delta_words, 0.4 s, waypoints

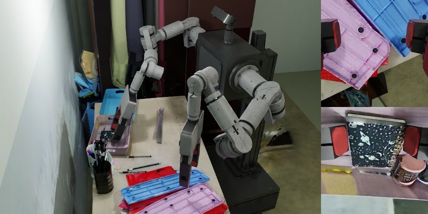R -260 1235 1535, -39 92 -5, 11 -1 -99, 67. L 123 1089 1087, 0 100 1, 40 -1 92, 106. Camera 1261, 0 56 83, 100 0 0

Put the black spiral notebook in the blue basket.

R right 17 up 1 away 11 tipaway 0 close 11 L right 0 tipaway 0
